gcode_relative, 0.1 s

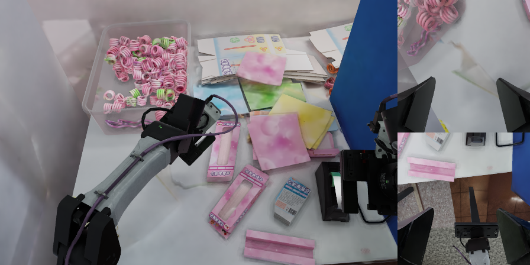R 274 -258 303, 47 0 -88, -2 -100 -1, 87. L 540 137 132, 69 7 -72, -48 -71 -52, 86. Camera 6 -7 855, 61 9 -79, 5 -100 -7

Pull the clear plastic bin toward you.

T2 G91 G1 X3.7 Y13.4 Z-0.2 A2.8 B0.0 C-2.2 S87.0
